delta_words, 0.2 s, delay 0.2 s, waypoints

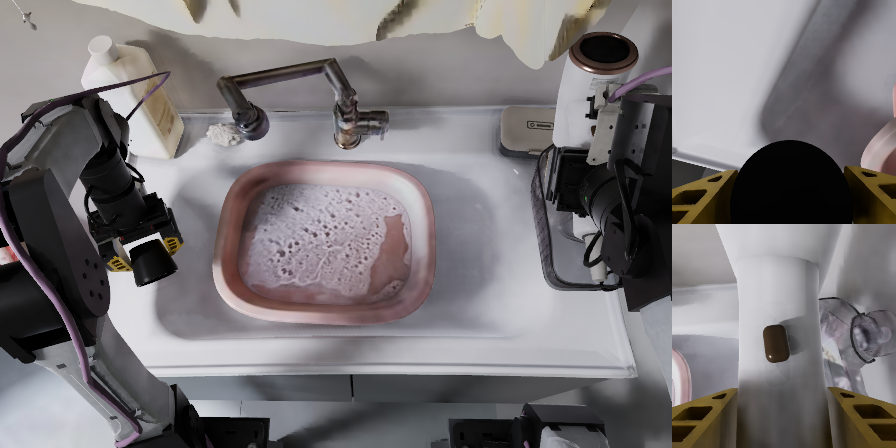R 273 507 299, 21 67 71, 98 -13 -16, 45. L -306 691 267, 6 94 -34, 90 10 43, 56. Camera 760, -3 91 41, 100 4 0

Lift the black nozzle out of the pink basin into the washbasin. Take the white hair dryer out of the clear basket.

R right 1 up 5 away 2 tipaway 2 close 44 L left 46 down 18 near 1 tipnear 6 tipright 9 close 41
